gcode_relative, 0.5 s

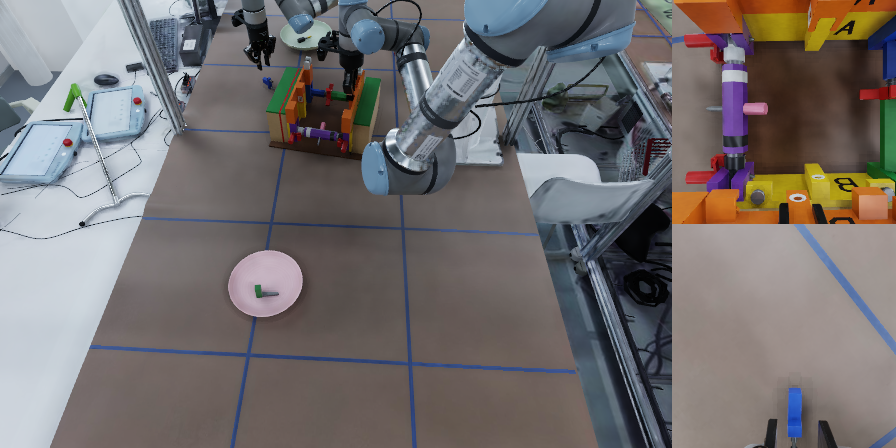R 712 -278 95, 1 0 -100, -66 -75 0, 34. L 378 -1 179, 0 0 -100, -18 -98 0, 21. Camera 377 1112 1026, 3 -58 -82, -100 -4 0

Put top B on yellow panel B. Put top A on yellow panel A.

T1 G91 G1 X0.0 Y0.0 Z0.0 A0.0 B0.0 C0.0 S34.3
T2 G91 G1 X-0.4 Y-0.1 Z-4.0 A0.0 B0.0 C0.0 S0.3
